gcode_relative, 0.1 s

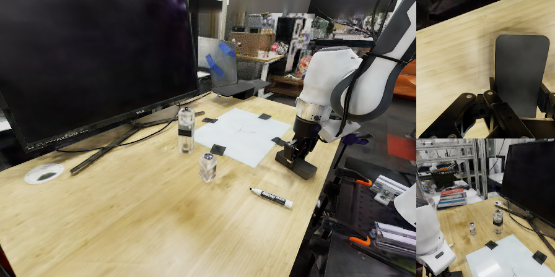R 331 -2 18, -2 1 -100, 39 92 0, 47. Camera 281 606 416, 46 -72 -52, -82 -57 5

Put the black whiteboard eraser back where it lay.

G91 G1 X0.0 Y0.0 Z0.0 A0.0 B0.0 C0.0 S6.4
